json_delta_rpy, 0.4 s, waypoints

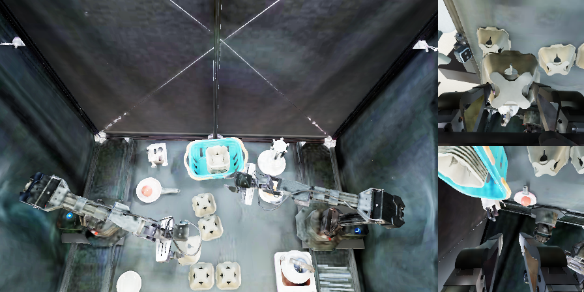R 119 -50 251, 23 84 -49, -96 13 -24, 23. L -114 112 191, -18 -56 -81, 98 -1 -21, 57. Camera -223 -3 1254, 44 -1 -90, 2 -100 2

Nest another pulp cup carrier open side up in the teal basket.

{"right": {"position": {"x": -78.5, "y": 0.1, "z": -3.7}, "rotation": {"roll": 20.8, "pitch": 5.8, "yaw": 7.3}, "grip": 0.36}, "left": {"position": {"x": 73.0, "y": -33.6, "z": 40.4}, "rotation": {"roll": -34.6, "pitch": -2.2, "yaw": 4.3}, "grip": 0.35}}
